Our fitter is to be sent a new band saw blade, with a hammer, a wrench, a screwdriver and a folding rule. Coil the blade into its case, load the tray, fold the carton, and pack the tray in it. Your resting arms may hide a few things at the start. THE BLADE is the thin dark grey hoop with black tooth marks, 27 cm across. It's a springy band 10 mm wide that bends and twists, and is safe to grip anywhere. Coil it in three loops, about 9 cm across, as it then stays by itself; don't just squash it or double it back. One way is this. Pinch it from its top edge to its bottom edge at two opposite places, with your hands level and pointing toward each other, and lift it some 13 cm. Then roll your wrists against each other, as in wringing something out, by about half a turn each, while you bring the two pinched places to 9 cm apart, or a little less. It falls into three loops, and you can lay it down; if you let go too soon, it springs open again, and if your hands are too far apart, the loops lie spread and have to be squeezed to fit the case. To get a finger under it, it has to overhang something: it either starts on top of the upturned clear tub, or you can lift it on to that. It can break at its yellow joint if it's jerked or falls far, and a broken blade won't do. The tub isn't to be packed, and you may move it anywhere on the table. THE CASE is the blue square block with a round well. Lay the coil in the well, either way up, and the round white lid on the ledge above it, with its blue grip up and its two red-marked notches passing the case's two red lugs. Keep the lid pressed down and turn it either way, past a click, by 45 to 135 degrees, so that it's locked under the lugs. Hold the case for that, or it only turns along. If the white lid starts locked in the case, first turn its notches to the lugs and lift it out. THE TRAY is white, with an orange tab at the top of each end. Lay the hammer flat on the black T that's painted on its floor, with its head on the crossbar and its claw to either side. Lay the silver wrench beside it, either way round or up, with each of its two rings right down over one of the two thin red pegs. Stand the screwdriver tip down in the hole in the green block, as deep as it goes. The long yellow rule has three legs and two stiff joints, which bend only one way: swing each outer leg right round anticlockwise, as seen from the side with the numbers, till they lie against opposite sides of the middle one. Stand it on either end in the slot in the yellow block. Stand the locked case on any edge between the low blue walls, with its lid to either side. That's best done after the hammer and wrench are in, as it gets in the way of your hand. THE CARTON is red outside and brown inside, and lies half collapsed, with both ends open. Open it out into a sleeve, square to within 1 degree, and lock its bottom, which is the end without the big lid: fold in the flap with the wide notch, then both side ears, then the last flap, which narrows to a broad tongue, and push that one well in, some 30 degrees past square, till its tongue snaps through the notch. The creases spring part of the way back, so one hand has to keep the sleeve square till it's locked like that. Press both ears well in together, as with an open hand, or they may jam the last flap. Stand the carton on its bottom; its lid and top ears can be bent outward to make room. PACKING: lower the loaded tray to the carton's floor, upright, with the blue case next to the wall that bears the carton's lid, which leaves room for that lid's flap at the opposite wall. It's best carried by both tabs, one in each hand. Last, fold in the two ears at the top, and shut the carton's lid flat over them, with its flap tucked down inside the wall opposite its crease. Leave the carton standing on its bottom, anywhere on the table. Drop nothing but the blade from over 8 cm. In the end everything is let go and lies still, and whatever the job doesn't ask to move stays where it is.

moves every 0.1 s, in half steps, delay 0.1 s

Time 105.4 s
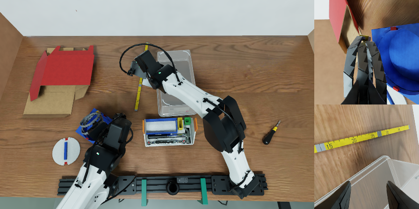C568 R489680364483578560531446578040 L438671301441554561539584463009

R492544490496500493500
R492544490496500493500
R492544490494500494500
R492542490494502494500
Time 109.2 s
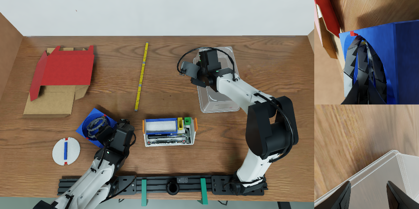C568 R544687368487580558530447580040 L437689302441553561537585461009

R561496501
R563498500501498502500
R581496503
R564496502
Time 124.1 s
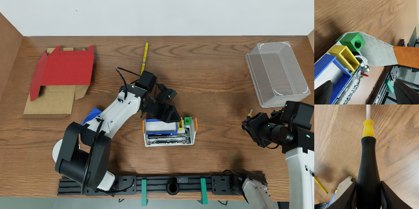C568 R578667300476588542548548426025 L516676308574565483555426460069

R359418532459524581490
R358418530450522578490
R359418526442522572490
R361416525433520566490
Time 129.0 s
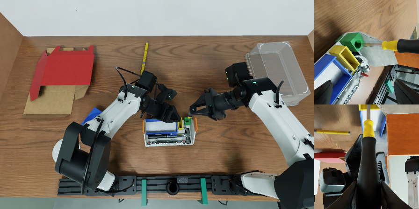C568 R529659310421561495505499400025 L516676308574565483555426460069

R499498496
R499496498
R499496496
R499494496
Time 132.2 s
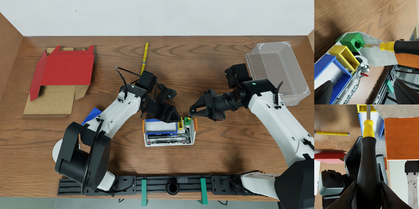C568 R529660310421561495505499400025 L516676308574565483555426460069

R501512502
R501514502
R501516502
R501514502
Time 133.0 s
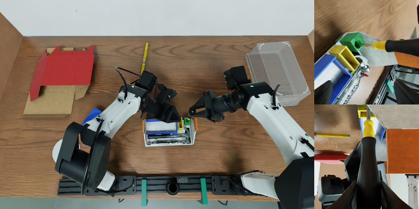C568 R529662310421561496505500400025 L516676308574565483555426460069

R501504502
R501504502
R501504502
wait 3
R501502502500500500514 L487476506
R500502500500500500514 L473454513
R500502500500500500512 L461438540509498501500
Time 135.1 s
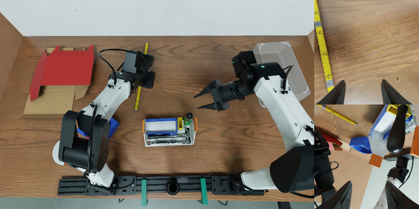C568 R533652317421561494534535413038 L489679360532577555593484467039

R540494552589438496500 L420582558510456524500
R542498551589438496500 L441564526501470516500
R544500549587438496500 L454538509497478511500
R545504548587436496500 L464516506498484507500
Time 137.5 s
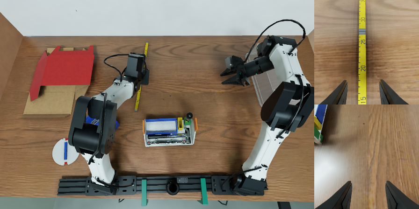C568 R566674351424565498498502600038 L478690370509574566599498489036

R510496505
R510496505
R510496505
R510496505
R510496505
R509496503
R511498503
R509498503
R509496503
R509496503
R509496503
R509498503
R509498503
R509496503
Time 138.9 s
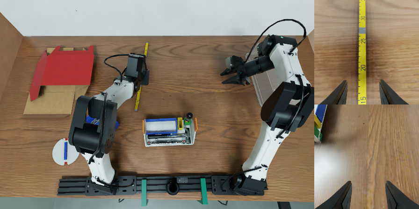C568 R566673351424565498497500600038 L478690370509575566599498489036

R509496503
R509496503
R509498503
R509498503
R508498504
R504500501
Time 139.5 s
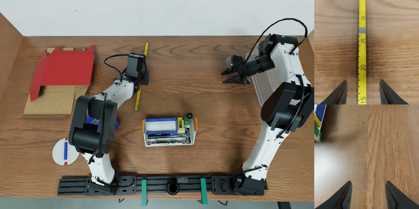C568 R567673351425566498497499600038 L478690370509575566599498489036

hold
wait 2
L498518513
L499534523
L498542526
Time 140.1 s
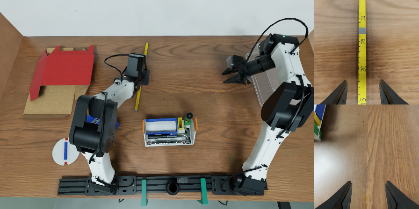C568 R568673351425566498497499600038 L478692371508575566599498489036

L499538522
L501524521
L502516520
L503512516
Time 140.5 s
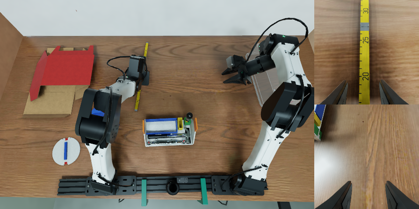C568 R568673351425566498497499600038 L477699374508576565599499490036

L502510512
L502510512
L502510512
L503512509
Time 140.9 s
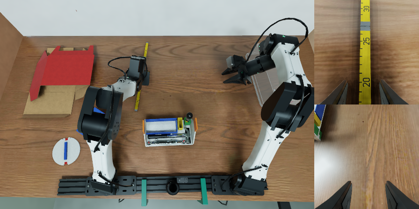C568 R568673351425566498497499600038 L477702375508576565600498490036

L503510508
L503504508
L504502505
L503502503
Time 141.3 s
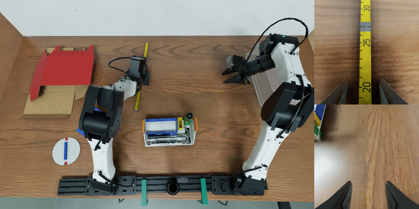C568 R568673351425566498497499600038 L477703376508575566600498490036

L503502501
hold
L503504501
L503502501
hold
hold
L503504501
L503502501
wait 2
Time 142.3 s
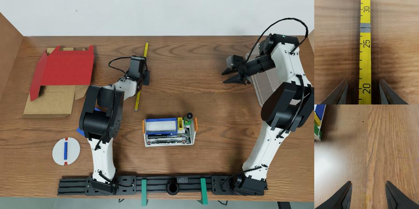C568 R568673351425566498497499600038 L477703376508575566600498490036

hold
hold
hold
hold
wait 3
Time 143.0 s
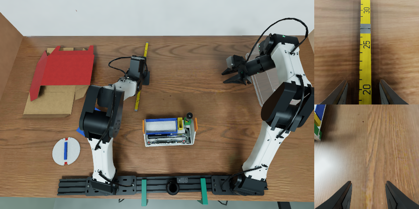C568 R568673351425566498497499600038 L477703377508575566599499490036

hold
hold
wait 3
L499504498497500499464
L499502498497500499464
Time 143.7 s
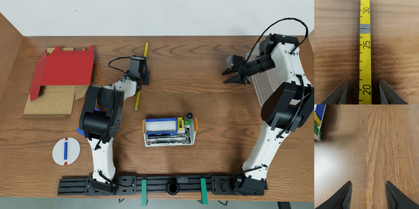C568 R568673351425566498497499600038 L477703377508575566599498489024

L499502498498498501488
L497502499498498501489
L497502499498498501488
L497480499
L497456499
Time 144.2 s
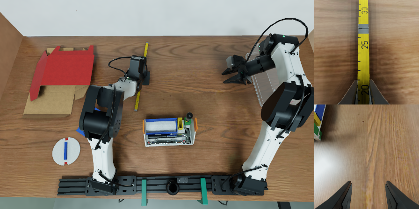C568 R568673351425566498497499600038 L478703377509575566599498489012

L504438494500504500490
L510422491502512499490
L529428480504534499490
L548434474508556497490
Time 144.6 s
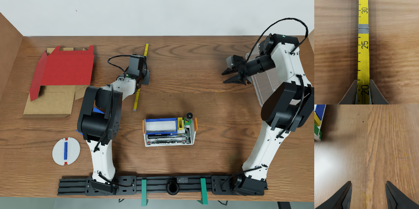C568 R568673351425566498497499600038 L478700375510578562599499486012

L565442466509572497490
L569450454509580497490
L572454451509582497490
L573458448509584495490
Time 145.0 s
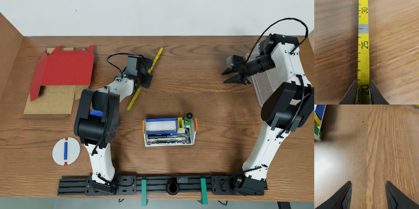C568 R568673351425566498497499600038 L485699369530578555590497456012

L574456450511586494490
L575454452512588492490
L577454453514588491490
L579458459516588491490
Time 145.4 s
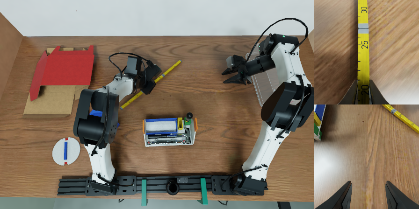C568 R568673351425566498497499600038 L494699360549580535565493424013

L582466462516588491490
L584474460515588489490
L582482460515582489490
L577484466515574487490
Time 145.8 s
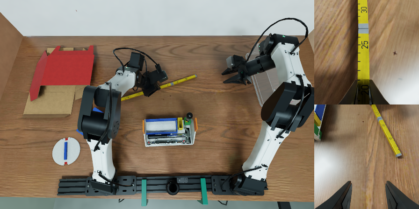C568 R568673351425566498497499600038 L501699353560579512531491405013

L559492481515552487490
L544500492515534487490
L532508494510520491490
L528514497508512491490
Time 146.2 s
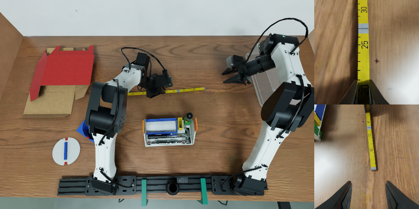C568 R568673351425566498497499600038 L507702350564577500507494400013

L523508494504508492490
L521504487499506496490
L517500482497506497490
L517500482497506497490
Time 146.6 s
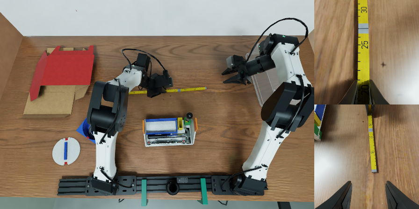C568 R568673351425566498497499600038 L508703352566575502505498400013

L517500482497506497490
L517500482497506497490
L518500484497506497490
L517500482497504497490
L516500484497504497490
L517500482495504497490
L517500482495504497490
L517500482495504497490
L517500482495504497490
L517500482495504497490
L516500484497504497490
R485518505 L516500484497504497526
R472536509500498500500 L514500485497504497526
R455556511 L514480485497504499519
R437564508494496502500 L506462487
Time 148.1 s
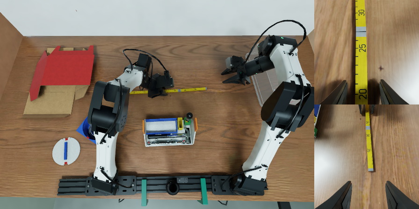C568 R567676353426567500497497600038 L509703351566575501503498400037

R432564506492494503500 L504448492
R444560502492496503500 L477436501
R456554502493500504500 L453424509507500496500
R468540500495500504500 L451422518513502494500
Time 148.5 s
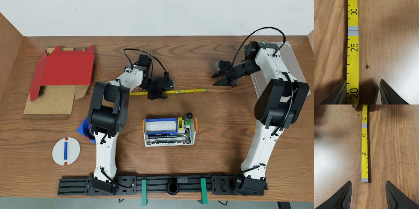C568 R559686355426568497494498600038 L508702346565576494502490401037

R476524497495500504500 L434426530518500492500
R480510498 L427434526518500492500
R483504499 L416440521516502492500
R483504499 L437444521516502492500
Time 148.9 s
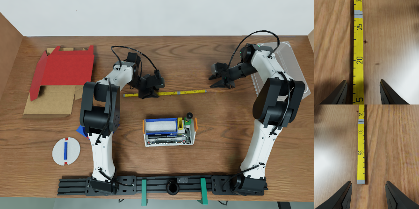C568 R558690355426568496494499600038 L497699346566575493504488401037

R483504499 L437444525520502491500
R483504499 L433444520518502492500
R485504499 L418446519518502490500
R483504499 L434450522518502492500
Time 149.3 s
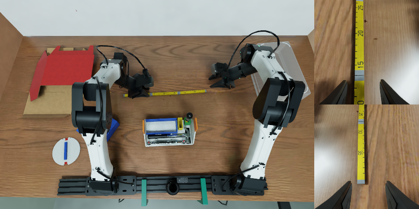C568 R558690355426568496494499600038 L486697346568573494504488401037

R483504499 L437456521520502491500
R483504499 L442464515516502492500
R485504499 L441468513514500491500
R485504499 L442472515514500491500
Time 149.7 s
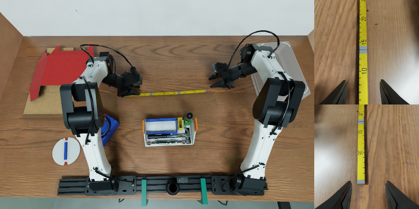C568 R558690355426568496494499600038 L475693347570571497504491400037

R487504498 L454478513512500492500
R489504497 L468486511509502495500
R489504497 L473490509507500496500
R489504497 L476492510507500496500
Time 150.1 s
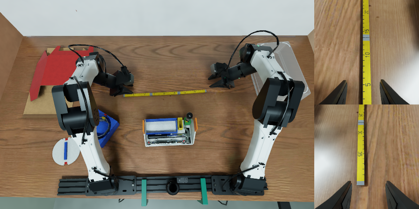C568 R557690355426567496494499600038 L469691348572569499504494400037

R489504497 L475494508505498496500
R489504499 L473494509505498496500
R491502499 L475494508505498496500
R494502500 L475494508505498496500
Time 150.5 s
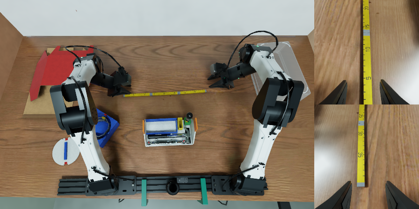C568 R557690354426567496494499600038 L466692348573568499504495400037

R494502500 L477492508505498496500
R494502500 L484490508
R494500500 L489488510
R494500500 L490488509
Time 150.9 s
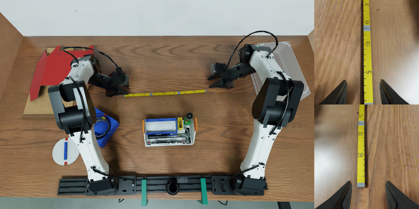C568 R557690354426567496494499600038 L464693348573568500504496400037

R494500500 L492488509
R494502500 L492490507
R494502500 L492490507
R494502500 L492490507
R496502499 L492490507
R496502499 L492490507
R496502499 L492492507
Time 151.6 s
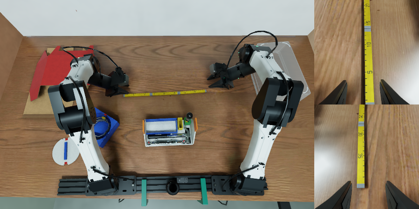C568 R556690355426567496494499600038 L464692349574568501504497400037

R496502499 L495494504
R496502499 L497496503
L496496501
L498496501
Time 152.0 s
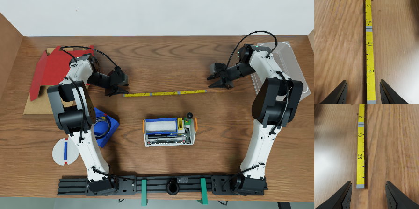C568 R556690355426567496494499600038 L463692349574567501504497400037

L496496501
L496496501
L496496501
L497496503
L497496503
L499498503
hold
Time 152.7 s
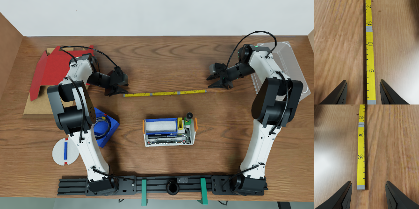C568 R556690354425566496494500600038 L463691349574567501504497400037

hold
R487516492 L500518494
R475528487 L500532487
R470524480497498499500 L502538480
R475510487 L503538478
R482502496 L505534484
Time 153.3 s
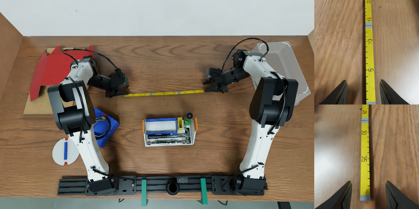C568 R552697352425566494493501600038 L463695348574567502505498400037

R489500497 L506532485
R491494499 L506528485
R492492501 L508526485
R493490504 L508526487
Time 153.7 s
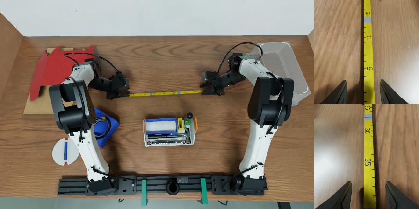C568 R550701351426566493493502600038 L463698348574567503505499400037

R493492504 L511526488
R495492504 L511526488493500498500
R495492504 L513524487493500498500
R497488505 L511518488
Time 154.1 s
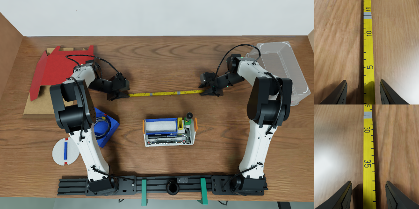C568 R549703351426567494493502600038 L463701348574567503505499400037

R499486504 L511512488
R499486504 L509510489
R499486504 L509510489
R499486504 L509510489
R499486504 L511510488
R499484504 L511510488
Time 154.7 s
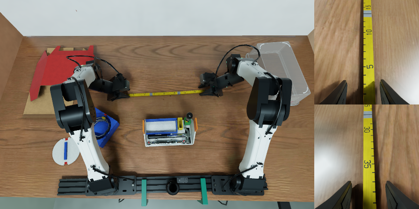C568 R548703351426567494493502600038 L463702348574567503505499400037

R499486504 L508508491
R499486504 L506506494
R501486504 L506506494
R501486504 L506506494
R501486504 L506506494
R501486504 L506506494
R501486504 L506504494
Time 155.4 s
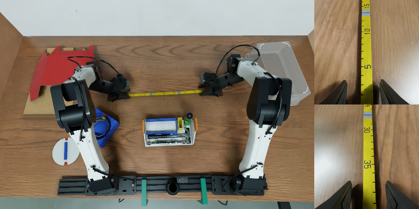C568 R548703350426567494493502600038 L464702347574567502505498400037

R501486504 L505502496
R501486504 L504502499
R501486504 L504500499
R501486504 L504500499
R501486504 L504500499
R501488504 L504500499
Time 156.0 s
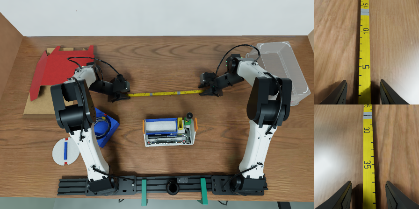C568 R548703351426567494493501600038 L464703346574567502505497400037

R501492504 L504500499
L504500499
hold
hold
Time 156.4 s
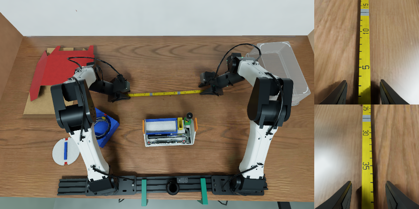C568 R548702351426567495493500600038 L464703346574567502505497400037

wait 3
R501506502500498500500
R500510500
R501510502
R500510500
R501506502
R501502502
R501502504
R501502504
R501502504
R499504504
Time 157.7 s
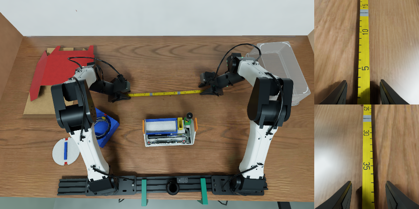C568 R548701351426567495493500600038 L464703346574567501505496400037

R501504504
R501504504
R501504504
R499504504
R501502504
R501502504
R501504504
R499504504
R499504504
R501504504
R499502504
R499504504
R499504504
R501504504
R501504504
R499504504
R499504504
R499502504
R499504504
R501504504
R499504504
R501508504
R503512503
R503512501
R503512501
R503512501
R503512501
R503512501
R503512501
R503512501
R503512501
R503512501
R503512501
R501512502
R501510502
R500512500
R501512502
R500512500
R502512499
R502510499
R500510500
R500512500
R500512500
R500510500
R502510499
R502510499
R501512502
R501512502
R502516499496500499500
R501522497493500498500
R501524497493500498500
R501524496493500498500
R501522496493500498500
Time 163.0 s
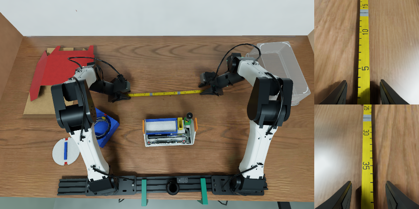C568 R548702351426567494492499600038 L464703346574567501505496400037

R502514499496502499500
R503506501497502499500
R503506501
R502508499
R502508499
R502508499
R502508499
R502508499
R502508499
R502506499
R500506500
R500506500
R502506499
R502506499
R502506499
R500506500
R500506500
R500506500
R502506499
R502506499
R502506499
R500506500
R500506500
R502506499
R502506499
R502506499
R502506499
R502506499499500498462 L500500500500500500463
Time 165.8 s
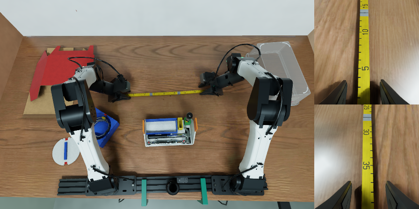C568 R548702351426567494492500600038 L464703346574567501505496400037

R500506500499500498462 L500500500500500500463
R500506500499500498487 L500500500500500500487
R502506499497500499489 L500500500500500500489
R502506499497500499489 L500500500500500500489
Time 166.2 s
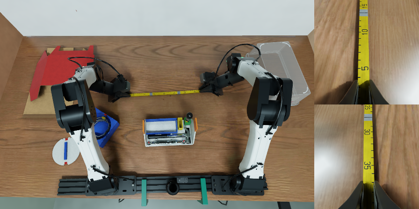C568 R548702351426567494492500600012 L464703346574567501505496400012

R502506499499500498489 L500500500500500500489
R503504495 L500496506
R503500489 L500494513
R504498480 L501494521
R504498473 L501492527
R503498463 L501494535
R501498458 L504496537
R499498454 L508496544
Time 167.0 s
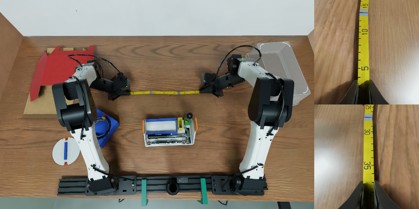C568 R549702349425566496494500600012 L464702349574567501504497400012

R498498450 L511496545
R490498444497500497490 L519496551
R485498442 L524496553
R474498439 L532498553498500501490
